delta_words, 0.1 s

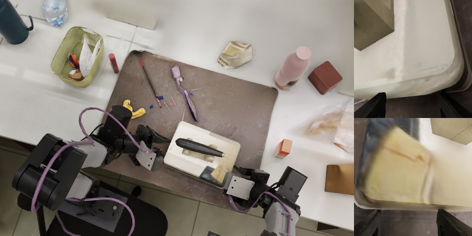R 170 1170 187, -54 65 54, 32 -44 84, 48. L -30 1172 270, 85 52 1, -32 54 -78, 44. Camera 1208, 1 96 29, 100 -1 0

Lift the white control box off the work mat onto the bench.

R left 23 up 43 near 2 tipaway 2 ccw 3 tipleft 5 open 1 L right 10 up 38 near 17 cw 3 tipright 3 close 1
